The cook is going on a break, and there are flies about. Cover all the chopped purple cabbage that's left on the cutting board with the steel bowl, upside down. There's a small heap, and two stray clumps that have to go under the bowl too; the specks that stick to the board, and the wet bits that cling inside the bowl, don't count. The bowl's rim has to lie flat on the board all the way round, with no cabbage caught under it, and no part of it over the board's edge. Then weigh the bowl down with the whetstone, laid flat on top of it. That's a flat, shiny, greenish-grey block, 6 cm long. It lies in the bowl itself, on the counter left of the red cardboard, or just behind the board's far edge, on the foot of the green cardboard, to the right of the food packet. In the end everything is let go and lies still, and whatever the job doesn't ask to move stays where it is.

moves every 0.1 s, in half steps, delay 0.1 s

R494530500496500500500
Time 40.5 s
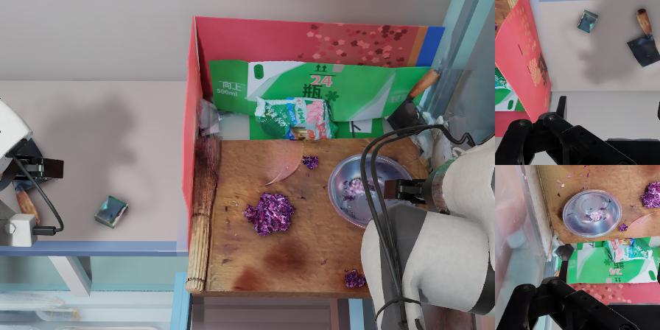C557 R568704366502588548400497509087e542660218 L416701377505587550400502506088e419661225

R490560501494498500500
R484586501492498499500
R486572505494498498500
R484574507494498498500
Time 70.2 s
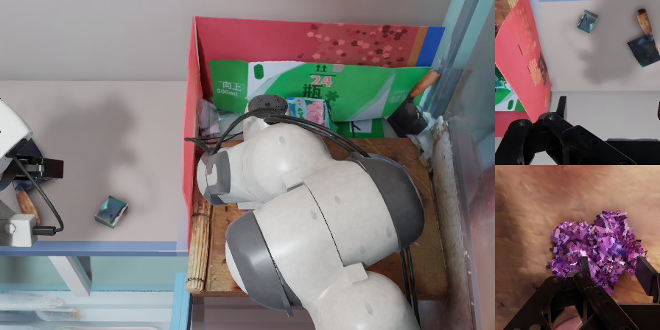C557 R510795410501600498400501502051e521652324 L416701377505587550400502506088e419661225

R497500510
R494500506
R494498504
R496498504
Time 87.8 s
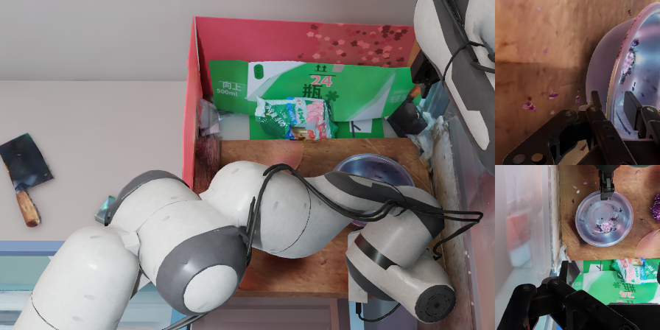C557 R580689400501600508400500503087e571635276 L569790398495567574496426567024e477675335

L500496500500500500482
L500498500500500500490
L500496500500500500490
L500496500500500500490
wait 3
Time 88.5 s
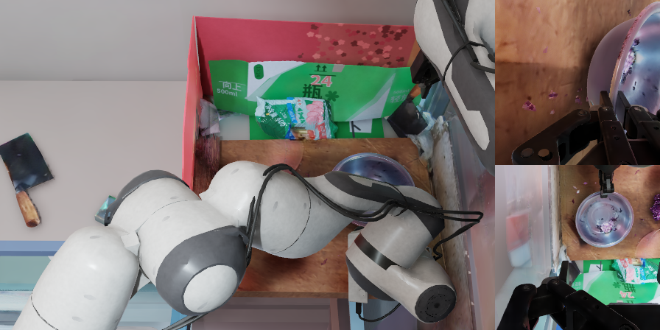C557 R580689400501600508400500503087e571635276 L569790398495567574496426567011e477675335

hold
hold
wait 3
L482466503
L466430508
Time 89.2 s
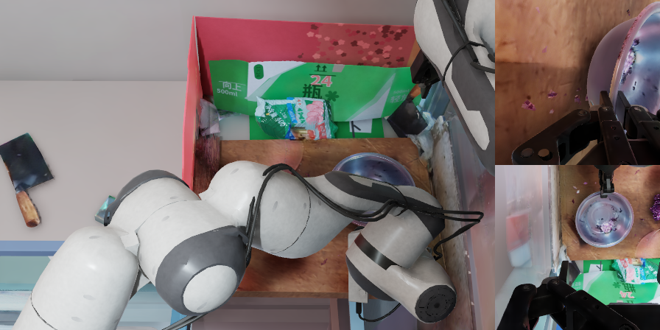C557 R580689400501600508400500503087e571635276 L569789398495567574496425567011e477674334

L439424514
L419432517
L403450516
L418472509
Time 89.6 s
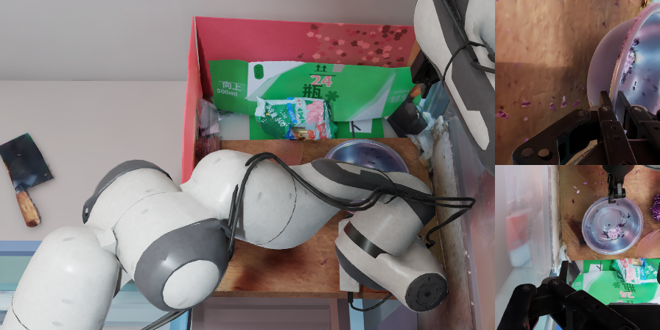C557 R580689400501600508400500503087e571635276 L562780401496566575495424565011e471667333

L418478507
L418476509
L413472512
L431474512
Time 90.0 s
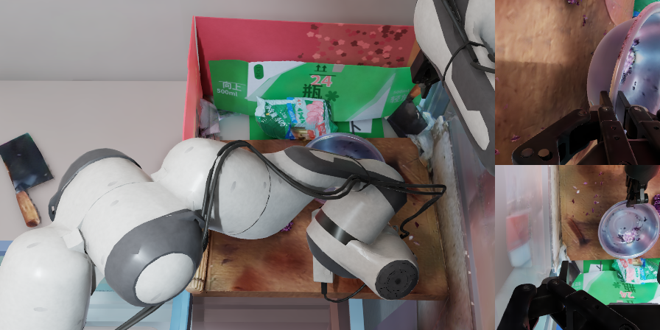C557 R580689400501600508400500503087e571635276 L550777404495567574496425567011e464659332

L429468515
L427464517500504502490
L427464517
L429456519503512510490
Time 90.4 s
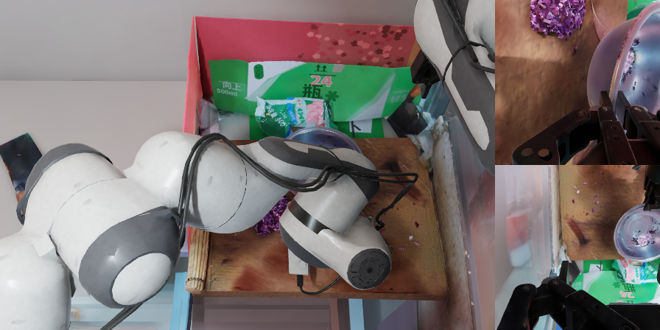C557 R580689400501600508400500503087e571635276 L539773406494567574496426567011e458653329

L433448518505518518490
L453442513506528528490
L469440510506534536490
L484438507507538540490
